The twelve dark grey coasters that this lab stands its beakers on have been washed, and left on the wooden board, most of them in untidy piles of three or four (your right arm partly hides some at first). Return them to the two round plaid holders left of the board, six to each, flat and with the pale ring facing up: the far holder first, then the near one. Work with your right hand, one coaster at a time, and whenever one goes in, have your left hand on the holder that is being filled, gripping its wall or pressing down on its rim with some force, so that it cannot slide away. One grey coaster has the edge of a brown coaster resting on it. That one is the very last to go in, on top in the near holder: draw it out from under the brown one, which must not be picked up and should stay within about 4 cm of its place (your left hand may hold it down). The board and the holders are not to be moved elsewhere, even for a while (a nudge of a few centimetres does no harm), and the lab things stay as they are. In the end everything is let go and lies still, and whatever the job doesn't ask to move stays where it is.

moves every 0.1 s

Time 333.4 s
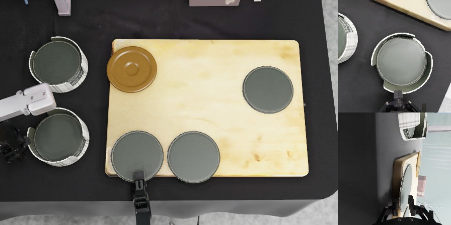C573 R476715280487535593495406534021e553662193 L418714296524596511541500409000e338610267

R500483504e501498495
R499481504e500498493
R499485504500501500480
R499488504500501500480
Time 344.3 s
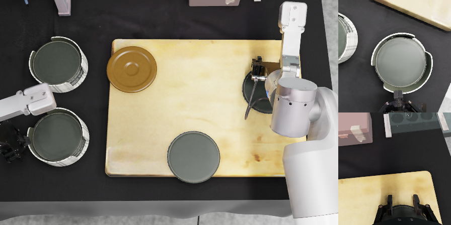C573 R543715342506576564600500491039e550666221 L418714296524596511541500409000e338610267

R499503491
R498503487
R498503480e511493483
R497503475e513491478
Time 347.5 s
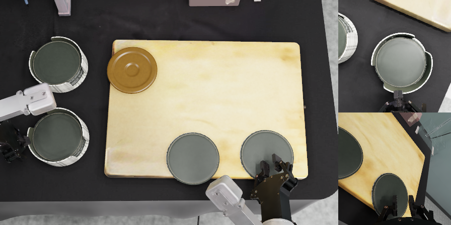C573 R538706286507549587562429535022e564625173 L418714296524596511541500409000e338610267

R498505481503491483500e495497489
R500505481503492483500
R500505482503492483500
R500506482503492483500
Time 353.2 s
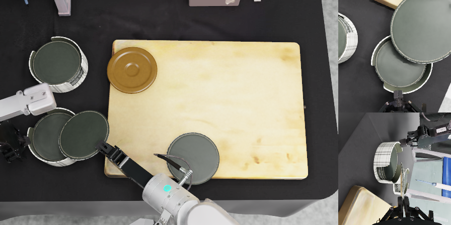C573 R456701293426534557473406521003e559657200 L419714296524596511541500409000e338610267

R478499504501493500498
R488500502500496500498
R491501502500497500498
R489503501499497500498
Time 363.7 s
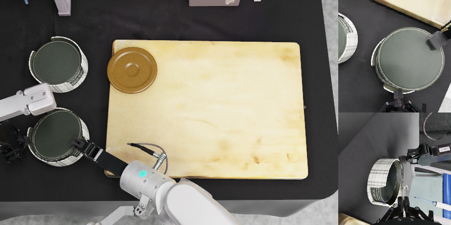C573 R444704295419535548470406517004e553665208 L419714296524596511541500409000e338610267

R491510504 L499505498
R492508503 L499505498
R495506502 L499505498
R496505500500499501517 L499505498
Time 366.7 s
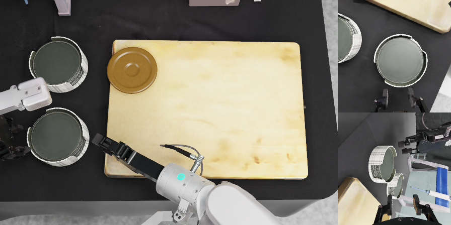C573 R460694292419535547470406517039e565648205 L418707296523597510542500409039e337606266

L501490501
L500491500e501488500
L500494500e501490500
L500497500
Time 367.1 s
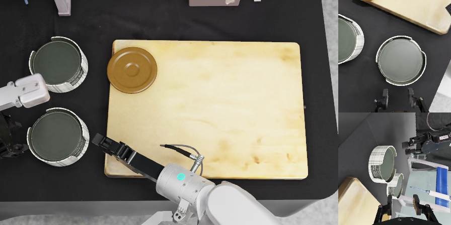C573 R460694292419535547470406517039e565648205 L418704297524597511542500409039e337604266

hold
hold
hold
hold
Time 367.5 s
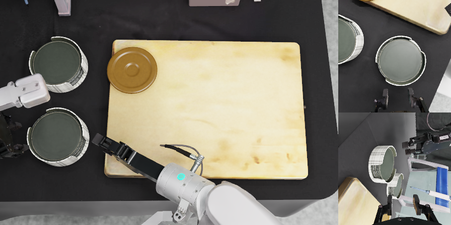C573 R460694292419535547470406517039e565648205 L418704296524597511542500409039e337603266

hold
hold
hold
hold
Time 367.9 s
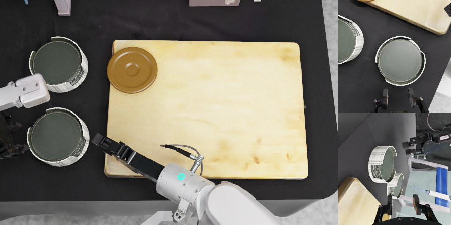C573 R460694292419535547470406517039e565648205 L419704296524597511542500409039e337603266

hold
hold
hold
hold
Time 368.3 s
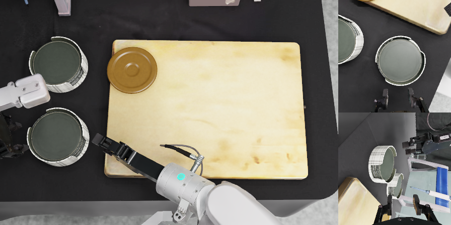C573 R460694292419535547470406517039e565648205 L418704296524597511542500409039e337603266

done
